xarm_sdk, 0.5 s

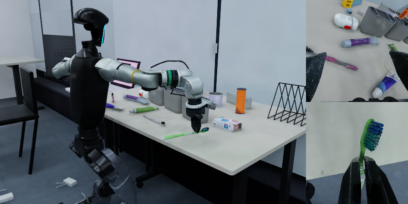R 201 -430 66, 13 -1 -99, -16 -99 -1, 6. L 207 397 163, 87 -36 -35, -22 -89 39, 82. Camera -510 -1138 450, 56 78 -27, 81 -59 -1
right.set_servo_cartesian([200.6, -429.9, 66.4, -179.7, -7.5, -9.0])
right.set_gripper_position(63)
left.set_servo_cartesian([206.9, 396.9, 162.9, 131.6, -58.5, 30.3])
left.set_gripper_position(850)

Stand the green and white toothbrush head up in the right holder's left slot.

right.set_servo_cartesian([223.2, -395.7, 85.5, -177.2, -15.5, -6.3])
right.set_gripper_position(0)
left.set_servo_cartesian([206.9, 396.9, 162.9, 131.6, -58.4, 30.3])
